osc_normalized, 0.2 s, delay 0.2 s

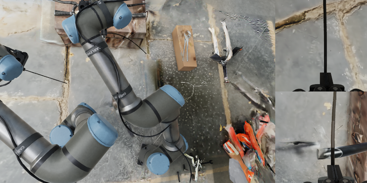R 561 222 383, 0 0 -100, 93 36 0, 3. L 264 541 315, 0 0 -100, -100 0 0, 2. Camera 131 43 1131, 24 -9 -97, 28 -95 16

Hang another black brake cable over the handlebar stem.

[0.000, -0.001, 0.005, 0.000, 0.000, 0.000, 1.00, 0.000, 0.000, 0.000, 0.000, 0.000, 0.000, 1.00]
